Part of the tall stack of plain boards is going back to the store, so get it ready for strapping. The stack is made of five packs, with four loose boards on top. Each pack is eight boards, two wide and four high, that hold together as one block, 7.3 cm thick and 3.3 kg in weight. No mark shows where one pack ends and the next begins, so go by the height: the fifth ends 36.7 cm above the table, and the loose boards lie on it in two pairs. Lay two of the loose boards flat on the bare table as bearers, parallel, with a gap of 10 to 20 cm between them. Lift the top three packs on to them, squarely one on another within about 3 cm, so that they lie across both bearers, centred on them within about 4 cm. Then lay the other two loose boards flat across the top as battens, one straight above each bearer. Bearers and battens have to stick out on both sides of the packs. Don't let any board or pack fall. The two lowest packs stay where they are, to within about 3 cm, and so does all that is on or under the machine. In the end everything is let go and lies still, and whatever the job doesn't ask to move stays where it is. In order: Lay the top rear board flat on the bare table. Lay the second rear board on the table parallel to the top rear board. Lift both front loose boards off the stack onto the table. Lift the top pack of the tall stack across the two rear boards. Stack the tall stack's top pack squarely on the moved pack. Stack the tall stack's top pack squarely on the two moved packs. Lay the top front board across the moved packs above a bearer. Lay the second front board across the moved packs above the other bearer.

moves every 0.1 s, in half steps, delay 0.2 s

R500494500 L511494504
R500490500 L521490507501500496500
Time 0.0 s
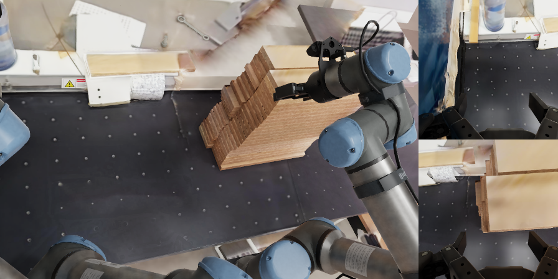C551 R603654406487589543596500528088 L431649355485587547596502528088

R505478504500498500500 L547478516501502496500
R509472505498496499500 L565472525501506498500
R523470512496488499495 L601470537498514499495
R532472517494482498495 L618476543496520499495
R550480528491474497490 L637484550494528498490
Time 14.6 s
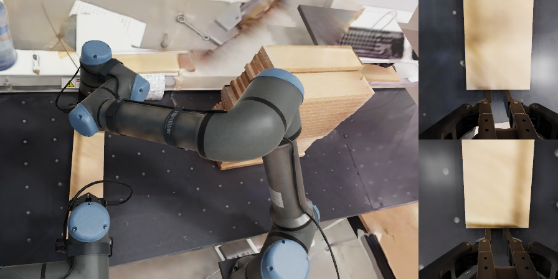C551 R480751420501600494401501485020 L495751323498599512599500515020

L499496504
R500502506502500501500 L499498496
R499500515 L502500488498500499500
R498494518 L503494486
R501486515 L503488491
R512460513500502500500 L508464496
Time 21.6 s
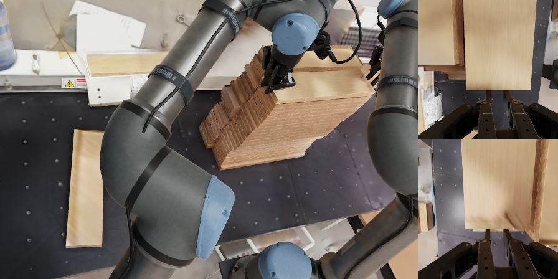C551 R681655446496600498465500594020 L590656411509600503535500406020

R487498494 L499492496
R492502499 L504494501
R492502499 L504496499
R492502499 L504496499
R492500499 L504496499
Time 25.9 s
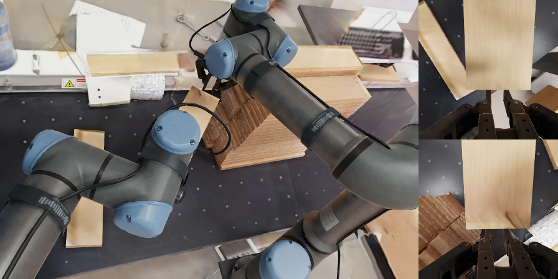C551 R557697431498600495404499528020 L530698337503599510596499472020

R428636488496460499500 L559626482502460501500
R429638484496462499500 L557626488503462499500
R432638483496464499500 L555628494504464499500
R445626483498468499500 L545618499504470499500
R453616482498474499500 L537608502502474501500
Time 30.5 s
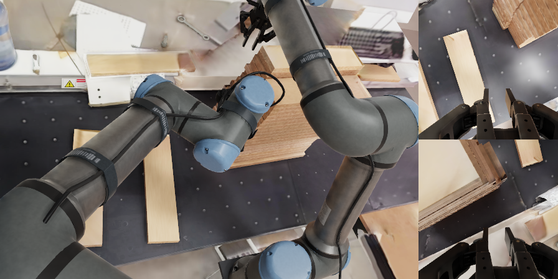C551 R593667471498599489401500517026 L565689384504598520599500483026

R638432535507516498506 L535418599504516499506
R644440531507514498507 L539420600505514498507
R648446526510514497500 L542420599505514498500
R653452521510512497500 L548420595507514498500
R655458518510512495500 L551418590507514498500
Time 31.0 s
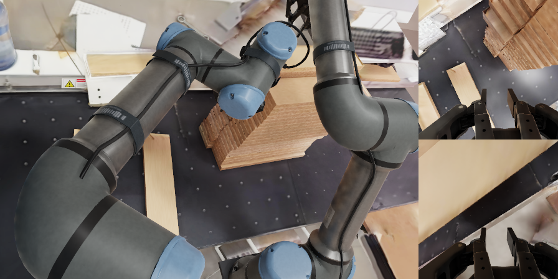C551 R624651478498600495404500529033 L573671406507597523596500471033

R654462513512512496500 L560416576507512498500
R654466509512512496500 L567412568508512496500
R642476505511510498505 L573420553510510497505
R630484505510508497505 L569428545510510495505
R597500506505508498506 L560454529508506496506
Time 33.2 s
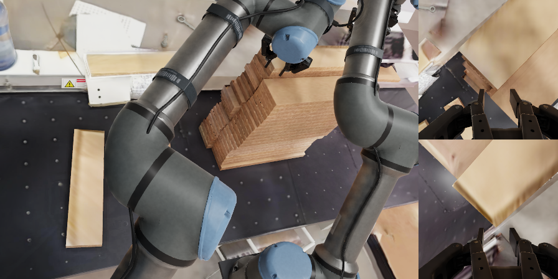C551 R673655484499600498409500542039 L597655429511596525591500458040

R495526483490500505500 L507520515
R493506483 L507504515
R493502485 L510502514
R493498489500500500461 L507500511500500500461
R496500494500500500461 L504502506500500500461
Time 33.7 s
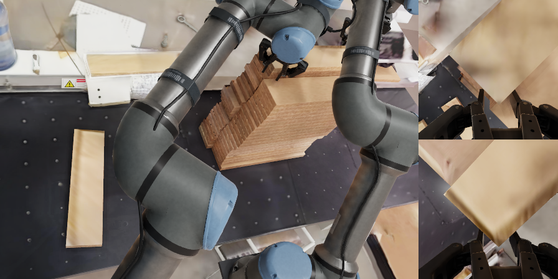C551 R672660480496599491409500542039 L599660432510597522591500458040

R497498497497500501461 L502498501501500498461
R500500500500500500500 L500500500500500500500
R500500500500500500509 L500500500500500500508
R497510501500500500513 L506504506501500498512
R496510499499500502519 L509506505501500498519
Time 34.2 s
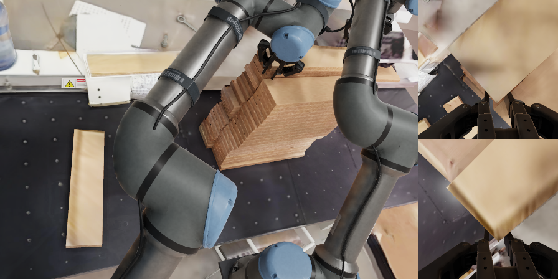C551 R673660481497600492409501542017 L597660432508597521591501459018

R499508504499500502512 L504508499501500498513
R503500503
hold
hold
hold
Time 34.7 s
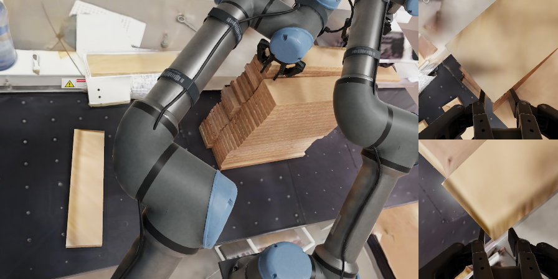C551 R673661481496600492409500541036 L598661432509597522591500459036

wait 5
R502496494498504499500 L497494501500504500500
R501492490498508499500 L496488505503508499500
R503494486498510499500 L495488509503512497500
R503498486497510501500 L495496509503512497500
R501498490499508502500 L496494505503508499500
R499496496 L497496501
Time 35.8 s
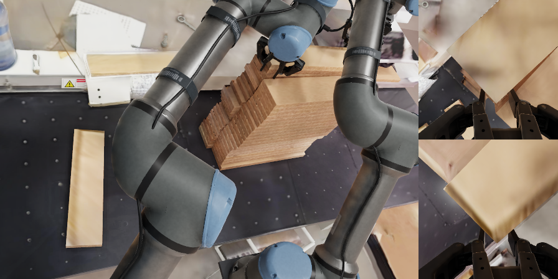C551 R673661479496599490411501546036 L597660434512597522589500454036

L500494500
R500496500
L501496498
hold
hold
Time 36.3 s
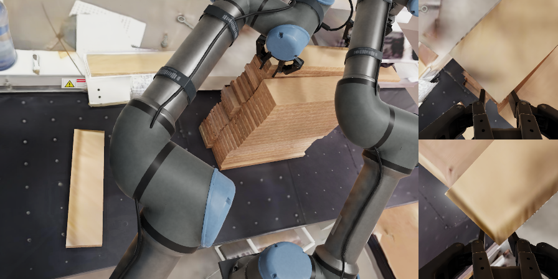C551 R673660479495599490412500548036 L597660434512597523588500452036

L500494500
L500496500
hold
hold
hold
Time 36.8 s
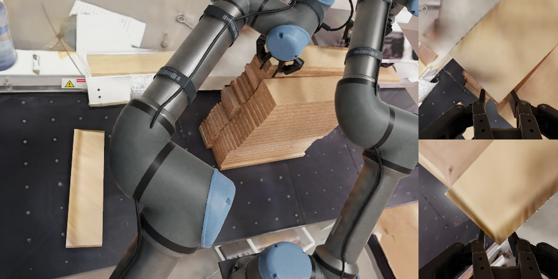C551 R673660479495599490412500548036 L597660434512597523588500452036

hold
R497498497 L503498503
R494496494501498498500 L506498506501498498500
R494496494 L506500506
R493500495 L505506504
R496500499500500500494 L504506501500502500493
R496502499499500502494 L504506501500502500493
R496502501499500502494 L504506501500502500493
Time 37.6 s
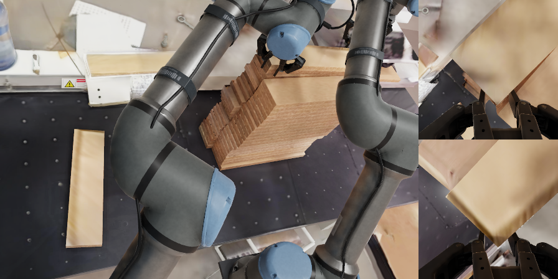C551 R673660478496599491412501547036 L597659434512596523588500453036

R494502500 L501502498
R494504500 L506502502
R492504499 L504502499
R494504500 L504502501
R494504500 L504502501
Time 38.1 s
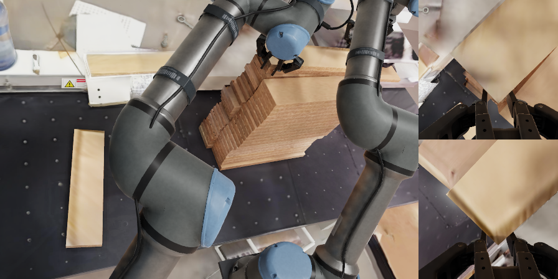C551 R673659478496600491412500548031 L596659434512596523588501453030

R494504500 L504502501
R494504500 L504502501
R494504500 L504502501
R494504500 L504502501
R494504500 L504502501
R494504500 L504502501
R494504500 L504502501
R494504500 L504502501
R494504500 L504502501
R494504500 L504502501
R494504500 L504502501
R494504500 L504502501
R494504500 L504502501
R494504498497500501508 L502504501499500497509
R497506497498502499508 L501508503498502499509
R496506499498502499508 L501508503500502500509
R499506502 L499504502
L499506502
hold
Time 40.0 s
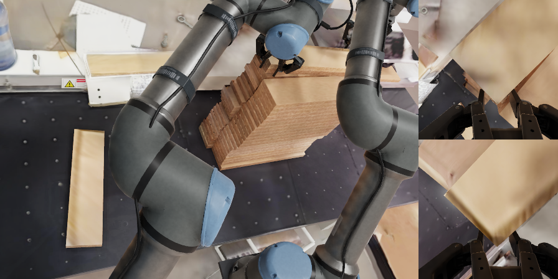C551 R673660478496599491413501549039 L596660435512597523588500452039

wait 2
R499504496 L501500503
R499504491499502502500 L502500505498502499500
R497502490 L502502505
R496496494 L503504503
R497496497501500503488 L504504501501502498488
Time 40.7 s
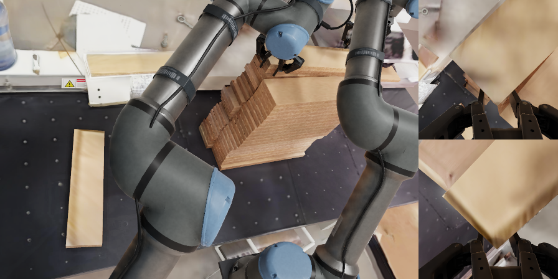C551 R673661477495599490413501549039 L597659435513597523587500451039

R496496499501500503488 L504504501501502498488
R496496499501500503488 L504504501501502498488
R492496497500500500494 L504502499501500498493
R493496495 L509498499
R500500500 L500500500500500500500
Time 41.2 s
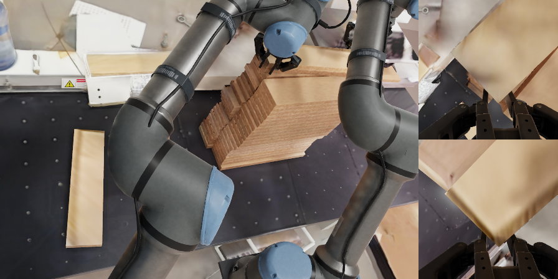C551 R673661477495599491413500549030 L595659435512597523587501451028

R500500500 L500500500
R507500505 L489500496
R507510505 L491512497
R509508505 L492508499
R502508501 L500506500
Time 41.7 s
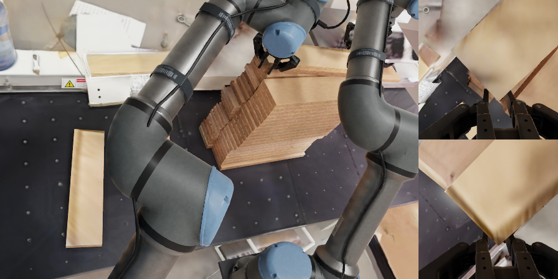C551 R674661477495599491413500549027 L593659435512597523587501451026

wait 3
R500498500500504500500 L502500501500504500500
R500494500500506500500 L503502503500506500500
R498494499 L503502503500506500500
R496496499 L503506503
R496500499 L504504501
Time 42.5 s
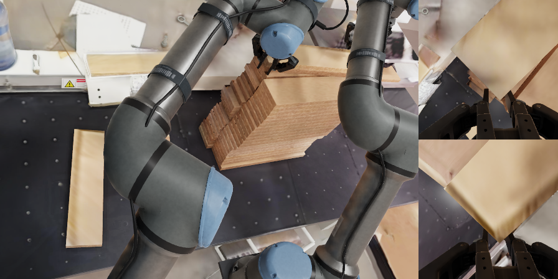C551 R674661478495599491414500552027 L594660435513597523586501449026

R496498499 L504504501
R496496499 L502504501
R498496499 L502506501
L502506501
L502504501
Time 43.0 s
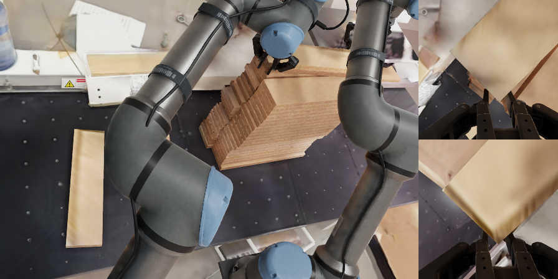C551 R673661477495599491414500552027 L594660435513597523586501448026

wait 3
R499496496 L500498500499502497500
R497492490499500502500 L504494501
R495492490 L506494502
R491496495 L506494502
R488498498 L506496500
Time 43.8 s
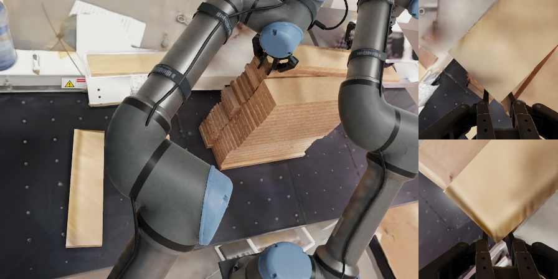C551 R674660476495599491414500552027 L594660435514597521585499448027

R488498498 L509496499
R490492499 L509490499
R489488501 L509484499
R490486492 L509482486503500497500
R488490485497498501500 L510484476
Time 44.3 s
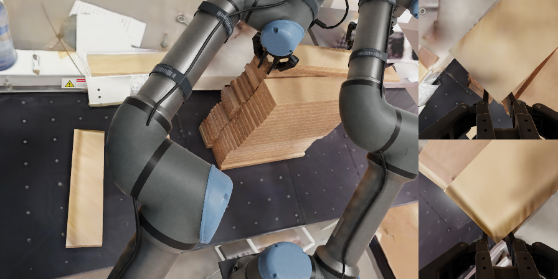C551 R674658476495599491414500552027 L594659435513597521586500448027

R488494485 L509488475
R489494483499496502500 L510484476503498499500
R489498482 L510490472
R490496475499494502500 L511490463501496498500
R489496477 L510488465
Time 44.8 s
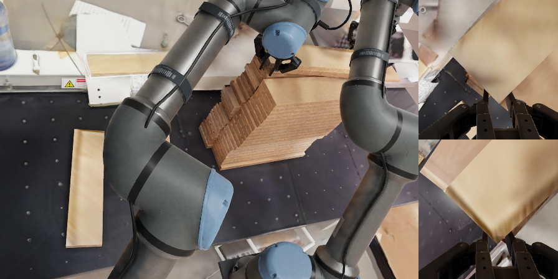C551 R673657473495599491414500550027 L595658431513597522586500450027

R489496477499494502500 L510490465501496496500
R490498480 L510490472
R490498480 L510490470
R491500478499496502500 L509490469503498499500
R491500476 L511490463
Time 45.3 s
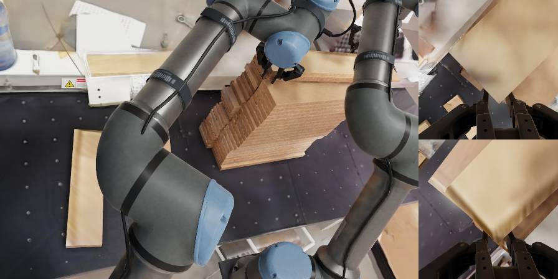C551 R673657468495599490412500548027 L595658424513597522588499452027

R491498476 L510492465503496499500
R491498476499496502500 L509492467
R492498480 L508492471503496499500
R492500480 L507492473
R493500483500498500500 L507492475
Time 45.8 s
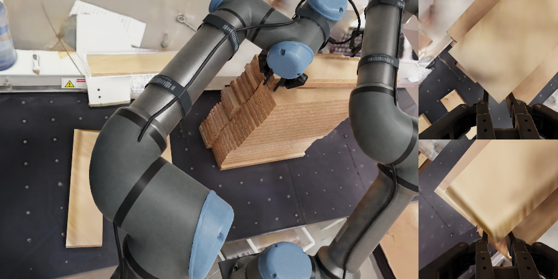C551 R672657463495599490411500545027 L596658416512597522589500454027

R492502480 L507494475501498498500
R493500483500496500500 L508492477
R493502485 L507494479
R492500487 L507494481503498499500
R492500487499498502500 L506494483
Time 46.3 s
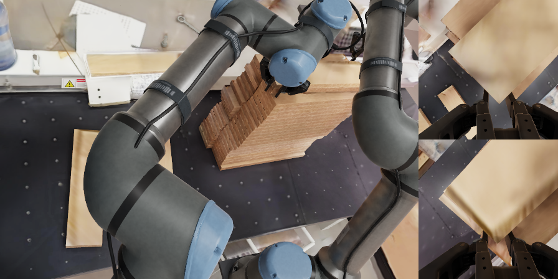C551 R672657460495599490410500544027 L597658411511597522590500456027

R492500487 L505492485
R491500489 L505492485
R493500491 L506492489
R494502494499498502500 L505494491
R494504494 L505496493501498496500
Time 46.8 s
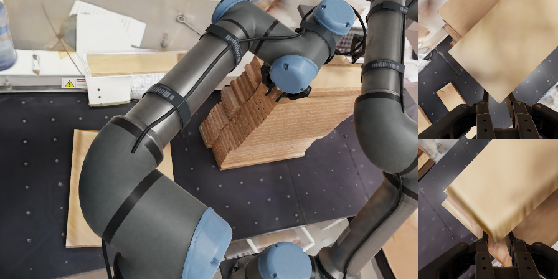C551 R671657457495599490410500543027 L597658408511597523590500457027

R494504494 L505496491
R494502492 L507496492
R494502492 L506494494
R494502494500498500500 L506494494
R494502494 L505494493
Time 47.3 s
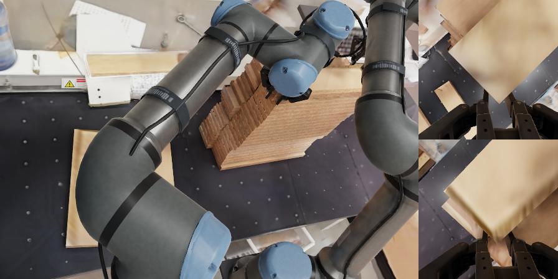C551 R671658456495599490409500543027 L597659406511597523591499458027

R493504495 L505494493
R493504495 L505494493
R493502495 L506494496
R493500495 L506496496
R493502495 L505496498
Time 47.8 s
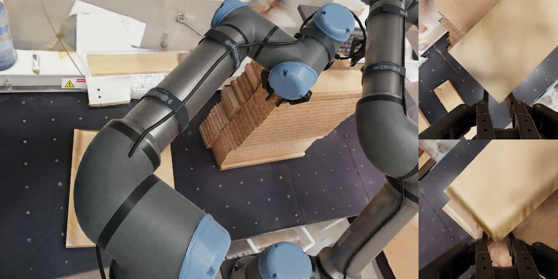C551 R671659455496599490409500542027 L597659405512597523591499458027

R494504498 L505498498
R494506498 L504498499
R494506500 L504498499
R494506498 L504498499
R494504498 L504496499
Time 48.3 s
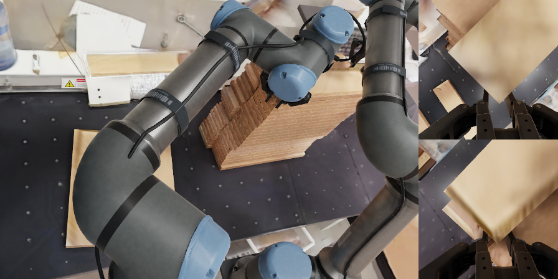C551 R671660455496599490409500542027 L597660405511597523591499458027

R494502498 L504494499
R494502498 L504494499
R494500498 L504494499
R494500498 L504494499
R494500498 L504494499
R494500498 L504494499
R494500498 L504494499
R494500498 L504494499
R494500498 L504494499
R494500498 L504494499
R494500498 L504494499
R494500498 L504494499
R494500498 L504496499
R494502498 L504498499
R494502498 L504500499
R494504498 L504500499
R494502498 L504502499
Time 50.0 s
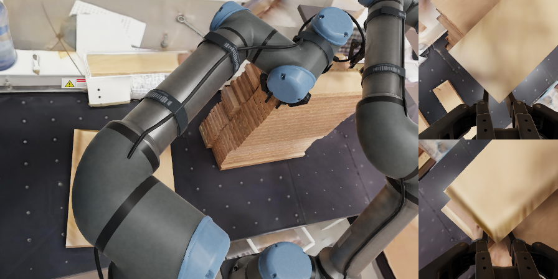C551 R671660455496599490409500542027 L597660405512597523591499458027

R494504498 L504502499
R494504498 L504502499
R494504498 L504502499
R494504498 L504502499
R494502498 L503502499
R494502498 L503502499
R494504498 L503502499
R494504500 L504502499
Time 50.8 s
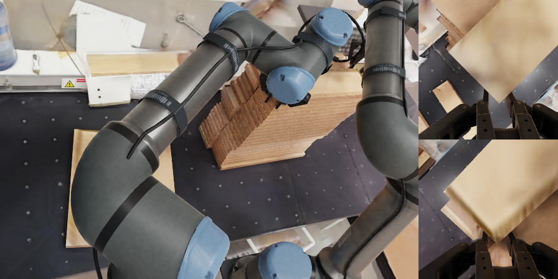C551 R671660455496599490409500542027 L597660405512596524591499458027

R494502500 L504502499
R494502500
R494504500
R494504500
R494504500
R498500499499500502512 L499500496497500503512
R503498499499502502512 L496498494492502504512
R504500499500502500512 L496498494485502507512
R504502501 L496496499482500509500
